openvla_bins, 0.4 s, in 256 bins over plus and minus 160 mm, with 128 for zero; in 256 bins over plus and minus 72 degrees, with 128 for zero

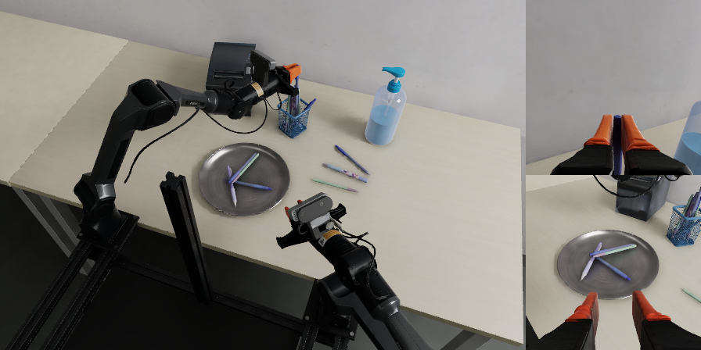R 74 77 983, -44 -43 79, 87 -43 25, 30. L 92 -297 1222, 78 -51 36, 62 53 -58, 8. Camera 1019, 0 -60 -80

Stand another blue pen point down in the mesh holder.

128 128 128 128 128 128 76 128 148 149 128 129 128 15
